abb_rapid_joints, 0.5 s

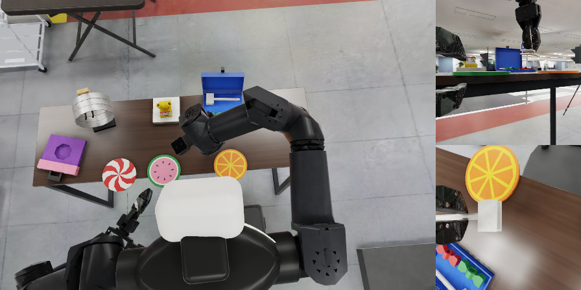R joints -104 -5 127 -100 -43 62 40, 423 -68 100, 10 -24 -96, 91 41 0, 10. L joints 10 58 -59 -83 -51 5 63, 266 224 23, 80 -60 -1, 0 1 -100, 37. Camera 38 -32 1269, 30 -2 -95, -11 -99 -1
T_ROB_R: MoveAbsJ [-104.0,-4.7,126.8,-100.5,-43.4,62.1,39.7], vmax, fine, tool0;
T_ROB_R: g_MoveTo 9.9;
T_ROB_L: MoveAbsJ [10.3,58.0,-58.7,-83.3,-50.6,5.1,62.6], vmax, fine, tool0;
T_ROB_L: g_MoveTo 37.3;

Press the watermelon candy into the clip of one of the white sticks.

T_ROB_R: g_MoveTo 0.0;
T_ROB_L: MoveAbsJ [8.4,56.5,-58.7,-83.5,-50.8,5.0,60.0], vmax, fine, tool0;
T_ROB_L: g_MoveTo 36.6;
